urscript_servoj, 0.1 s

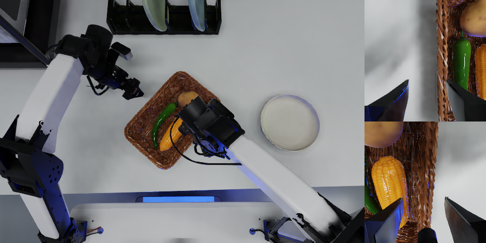R joints 41 98 76 -54 -1 81, 273 -58 95, 14 17 -97, -63 -74 -22, 45. L joints -14 126 113 -72 28 24, 413 118 99, -6 -47 -88, -60 -69 41, 43. Camera 154 -20 767, 24 0 -97, -1 -100 0
servoj([0.7217, 1.7124, 1.3311, -0.9422, -0.0196, 1.4161]) # right
rq_move(126) # right
servoj([-0.2377, 2.1976, 1.9717, -1.2634, 0.4883, 0.4112]) # left
rq_move(131) # left

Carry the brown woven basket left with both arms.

servoj([0.6802, 1.5723, 1.1317, -0.7492, -0.0580, 1.3912]) # right
rq_move(128) # right
servoj([-0.2940, 2.1532, 1.8692, -1.1606, 0.4761, 0.3361]) # left
rq_move(129) # left
